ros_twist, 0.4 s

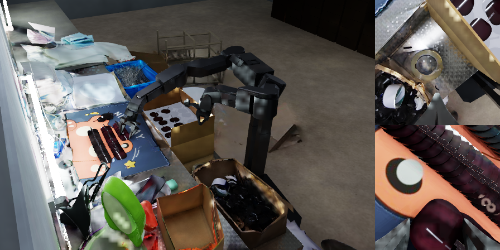R 720 -48 19, 48 30 -83, 71 -68 16, 56. L 374 188 169, 17 -13 -98, -57 -82 1, 0. Camera 914 1482 1116, -28 -78 -56, -94 34 0

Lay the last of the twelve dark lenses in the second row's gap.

right_twist: {linear: {x: 0.020, y: 0.008, z: 0.056}, angular: {x: 0.01, y: -0.08, z: -0.01}}
right_gripper: {position: 0.052}
left_twist: {linear: {x: 0.000, y: 0.000, z: 0.000}, angular: {x: 0.00, y: 0.00, z: 0.00}}
left_gripper: {position: 0.000}
